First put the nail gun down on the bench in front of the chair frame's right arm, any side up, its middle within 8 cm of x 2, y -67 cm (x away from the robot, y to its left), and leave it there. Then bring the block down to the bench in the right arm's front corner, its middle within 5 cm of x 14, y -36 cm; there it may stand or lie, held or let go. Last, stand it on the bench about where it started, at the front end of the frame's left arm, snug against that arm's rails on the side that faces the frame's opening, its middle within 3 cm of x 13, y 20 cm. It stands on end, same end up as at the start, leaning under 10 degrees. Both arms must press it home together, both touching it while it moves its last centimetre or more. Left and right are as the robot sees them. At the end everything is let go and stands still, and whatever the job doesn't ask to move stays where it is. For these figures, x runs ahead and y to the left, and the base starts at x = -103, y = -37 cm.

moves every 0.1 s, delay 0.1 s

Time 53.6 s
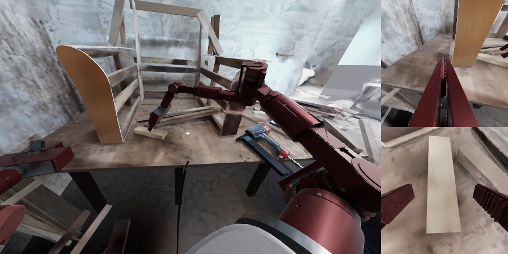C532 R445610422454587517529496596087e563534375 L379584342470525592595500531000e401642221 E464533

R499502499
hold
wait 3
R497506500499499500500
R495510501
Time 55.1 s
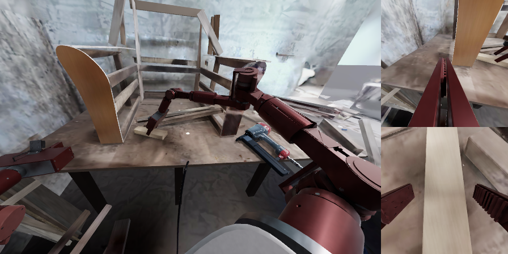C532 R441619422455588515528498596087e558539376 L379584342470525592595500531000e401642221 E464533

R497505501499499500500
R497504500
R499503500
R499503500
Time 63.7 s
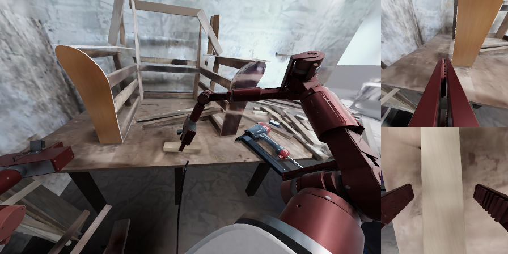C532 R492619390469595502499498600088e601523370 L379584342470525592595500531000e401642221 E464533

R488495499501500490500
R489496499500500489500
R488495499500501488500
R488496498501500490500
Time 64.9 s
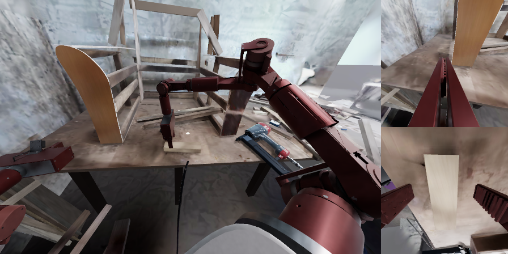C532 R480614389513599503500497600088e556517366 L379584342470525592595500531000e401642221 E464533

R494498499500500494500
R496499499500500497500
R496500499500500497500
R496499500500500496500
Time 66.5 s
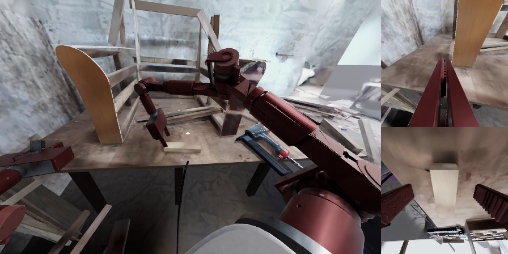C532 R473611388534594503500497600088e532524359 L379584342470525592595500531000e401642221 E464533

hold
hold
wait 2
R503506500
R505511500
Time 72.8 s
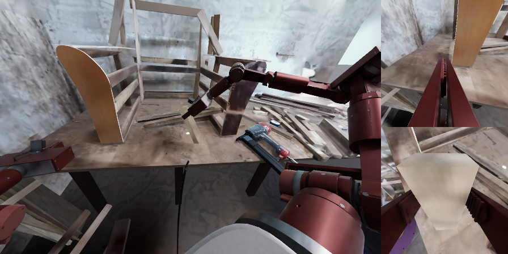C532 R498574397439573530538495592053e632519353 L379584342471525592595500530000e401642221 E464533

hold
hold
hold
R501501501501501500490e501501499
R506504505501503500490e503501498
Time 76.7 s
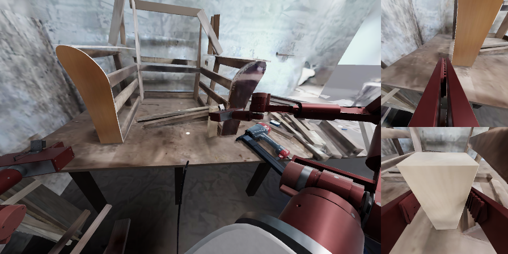C532 R540583426461538584590497543053e654529336 L379584342471525592595500530000e401641221 E464533

R501504501
R501504501
R501504501
R501504501
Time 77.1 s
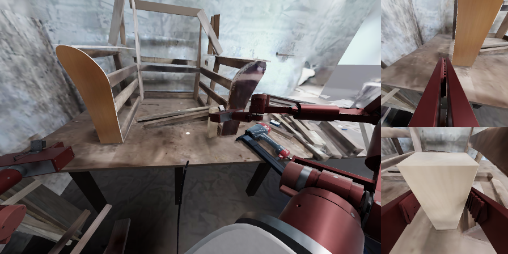C532 R541584427461538584590497543053e655530337 L379584342471525592595500530000e401641221 E464533

R501504501
R501505501
R500505501
R500503501
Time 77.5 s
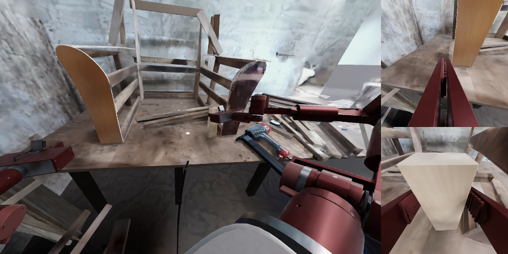C532 R540584428460537584590497544053e655531337 L379584342471525592595500530000e401641221 E464533

hold
R501502500
R501502499
hold
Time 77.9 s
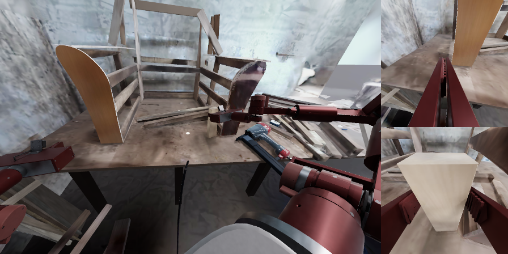C532 R540584428460536584590497544053e654531337 L379584342471525592595500530000e401641221 E464533

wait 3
R497492496
R494483492
R493479491
R493478491
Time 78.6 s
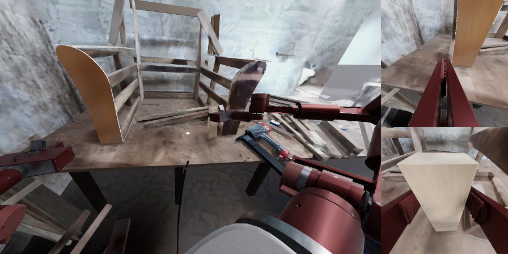C532 R539582425461538584590498543053e654529337 L379584342471525592595500530000e401641221 E464533

R496487495
R498495499
hold
hold
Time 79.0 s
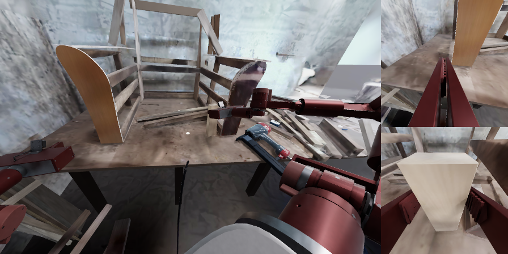C532 R538577423460538584590498543053e653526336 L379584342471525592595500530000e401641221 E464533

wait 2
R499500501e499498501
R496499502499499498490e496496503
R492497504499498496490e492494506
R486495507500497494490e488491510
R480494508499495493490e484489513
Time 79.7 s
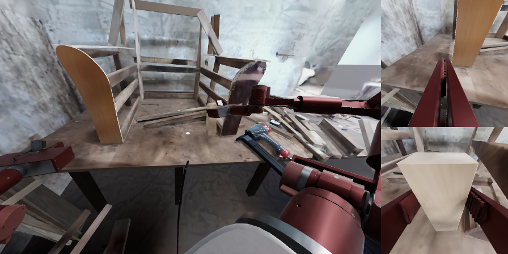C532 R535576425461540583589494545053e651524338 L379584342471525592595500530000e401641221 E464533

R474494508499493493490e480488515
R466494507499492492490e475488519
R459495506498491491490e471490523
R452496504497489492490e467492526
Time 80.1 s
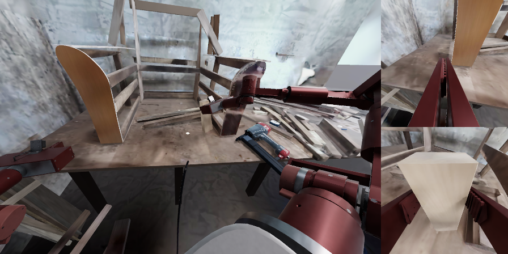C532 R523573428457546578582484555053e642519345 L379584342471525592595500530000e401641221 E464533

R445500500496487492490e464495527
R438500497496486493490e460498529
R432503493495485495490e457503531
R428504489495483497490e456508530
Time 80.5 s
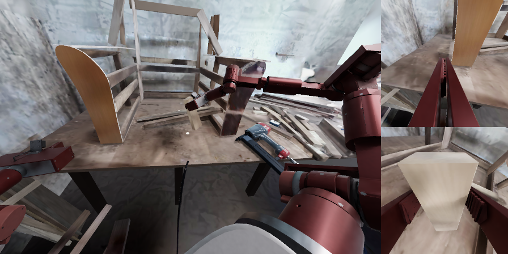C532 R498571428448554566567478571053e626518356 L379584342471525592595500530000e401641221 E464533

R426505485494482498490e455514530
R424506482493482500490e453520530
R426509480493483502490e454525528
R429506479493483504490e455529525
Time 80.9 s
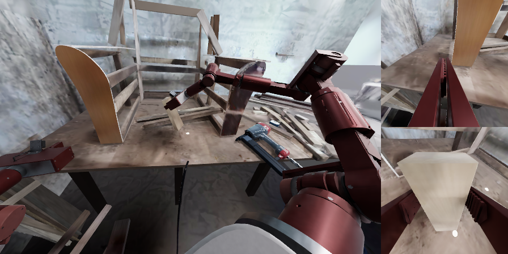C532 R467572421434560546545483588053e607524369 L379584342470525592595500530000e401641221 E464533

R433508479492484506490e457533522
R438505481491485508490e459536518
R444505484491487508490e462538515
R451505488492490509490e465539512
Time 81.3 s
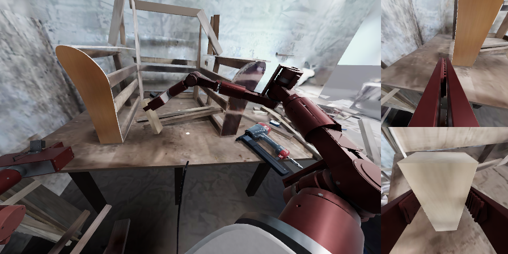C532 R439573413420556522524496597053e589538377 L379584342470525592595500531000e401641221 E464533

R459507492492491510490e470538508
R466508496492493509490e474536505
R471506499493495509490e477533503
R478507501494497507490e482528501
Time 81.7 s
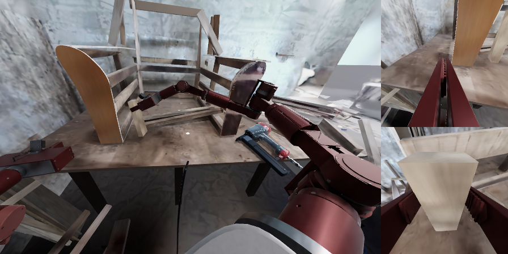C532 R423574411411546506511508599053e577553381 L379584342470525592595500531000e401641221 E464533

R483505502495498506490e485523500
R488505501496498505490e490517500
R494504501497499503490e495510500
R498502501e498504500
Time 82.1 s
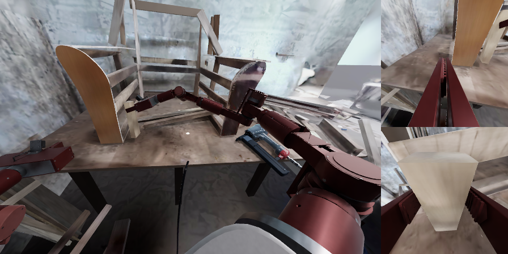C532 R417576411408539500507515599053e572561381 L379584342470525592595500531000e401641221 E464533

hold
hold
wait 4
L505499505e499498503
L518497517501502499500e496494508
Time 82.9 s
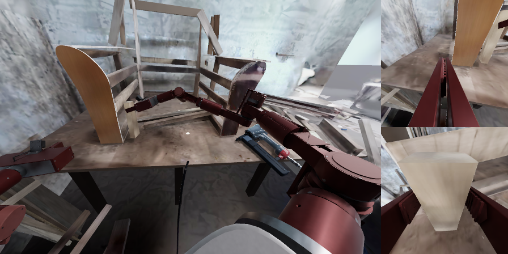C532 R416577412408538500506516599053e571562381 L379584342470525592595500531000e401641221 E464533

L535496532502505499500e492488514
L551496544502507499500e489482520
L563500551502508499500e488477526
L570507555501508500500e487472528
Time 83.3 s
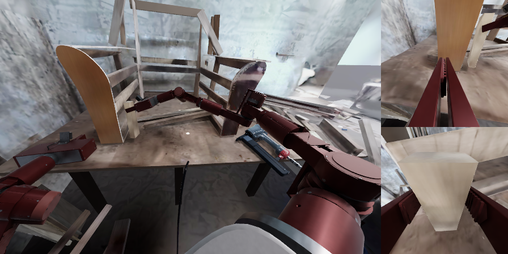C532 R416577412408538500506516599053e571562381 L396584357478524595597497524000e397635228 E464533

L571514555500508500500e487467531
L566522552500507501500e488464530
L557529547499506502500e489463528
L543534543498505502500e491462527
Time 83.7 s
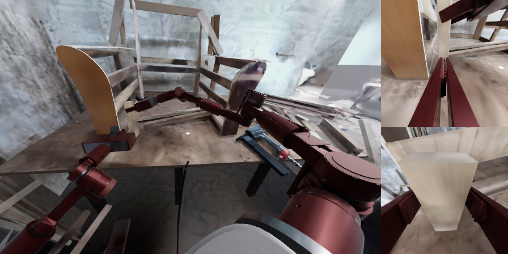C532 R416577412408538500506516599053e571562381 L425592380488524596599496513000e392622240 E464533

L526535538499502502500e493464524
L512535534499500503500e495466521
L500529529499500503500e496469517
L494522522499499503500e497475513
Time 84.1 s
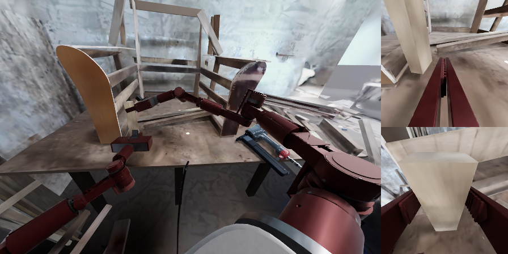C532 R416577412408538500506516599053e571562381 L435607396491526596599498510000e389607250 E464533

L491515516e499481509
L493506510e499489505
L498502504e499496502
hold
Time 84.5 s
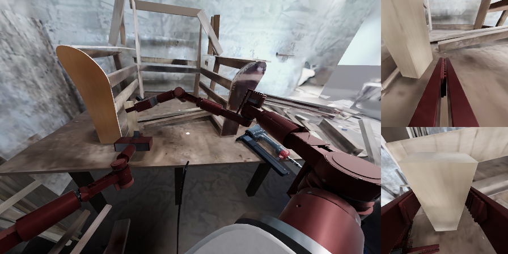C532 R416577412408538500506516599053e571562381 L432612402489526596599500511000e389600253 E464533

hold
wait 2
R500503500 L496499503
R500506500 L493499506
R500505500 L495500504
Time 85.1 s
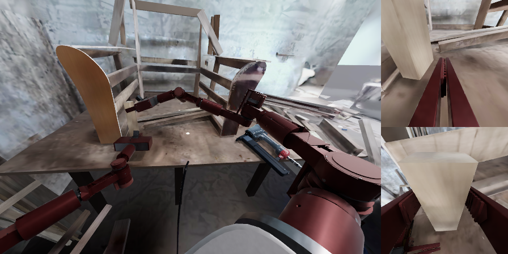C532 R416577412408538500507516599053e571563381 L431612403489526596599500511000e389599253 E464533

R499504500 L495500504
R499505500 L494500505
R500504500 L494500505
R500504500 L495500503
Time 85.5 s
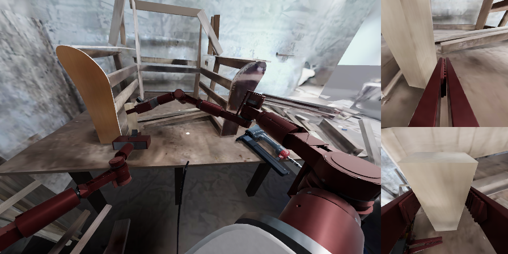C532 R416580412408538500507516599053e571564381 L428612405489526596599500512000e388599254 E464533

R500504500 L495500502
R500504500 L494500502
R500503500 L495500502e497493501
R500503500 L496500501e496493501
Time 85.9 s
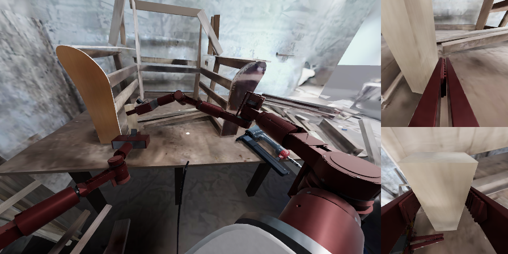C532 R416581412408538500507516599053e571565381 L427612406489526596599500511000e388598254 E464533

R500503500 L496499500
R500503500 L496500500
R500502500 L496500500
R500502500 L496500500
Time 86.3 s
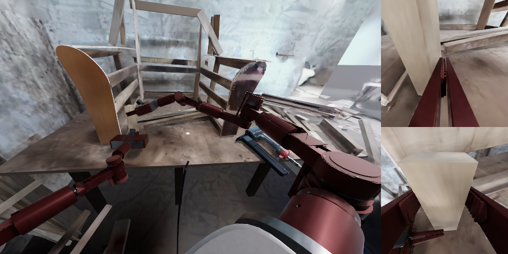C532 R416582412408538500507516599053e571565381 L425612406489526596599500511000e387596254 E464533

R500502500501500499490 L496500499
R500503500 L496501499
R500503499 L496500499
R500503500 L496500499
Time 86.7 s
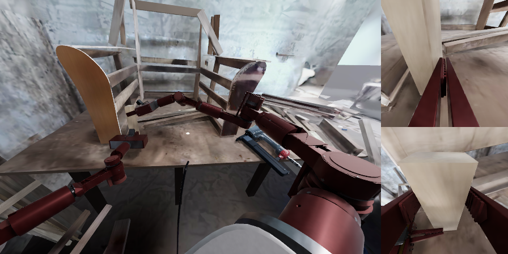C532 R416583412408539500507516599053e571565381 L424612406490526596599500510000e386596253 E464533

R500503500 L496500500
R500503500 L496500499
R500503500 L496500499
L497501500
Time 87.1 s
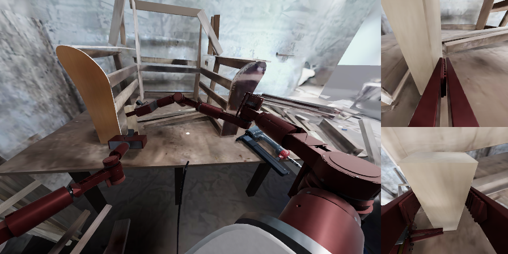C532 R415583411408538500507515599053e571566381 L424613406490526596600500510000e385596253 E464533

hold
Le498495501
Le498495501
L498499500
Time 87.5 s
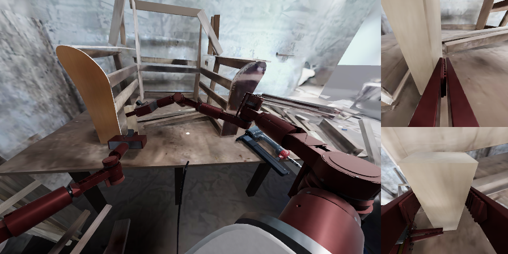C532 R415583411407538500507515599053e571566381 L423613406490526596600500510000e384596253 E464533

hold
hold
hold
hold
